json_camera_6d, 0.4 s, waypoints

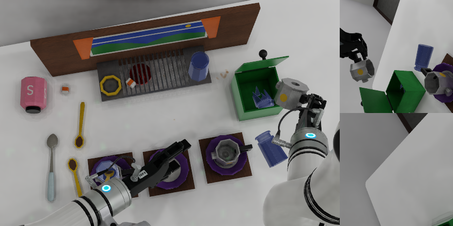R 253 -8 772, 28 -40 87, -26 85 47, 28. L 14 84 805, 70 -37 62, -28 65 71, 61. Camera 929, 0 -29 -96
{"right": {"position": [0.253, -0.008, 0.772], "rotation": [0.925, 0.356, -0.135, -0.257, 0.846, 0.468], "gripper": 0.028}, "left": {"position": [0.014, 0.084, 0.805], "rotation": [0.660, 0.666, -0.348, -0.281, 0.649, 0.707], "gripper": 0.061}}

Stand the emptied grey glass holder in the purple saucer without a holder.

{"right": {"position": [0.203, 0.002, 0.777], "rotation": [0.721, 0.677, -0.146, -0.642, 0.733, 0.225], "gripper": 0.000}, "left": {"position": [0.014, 0.084, 0.805], "rotation": [0.660, 0.666, -0.348, -0.281, 0.649, 0.707], "gripper": 0.062}}
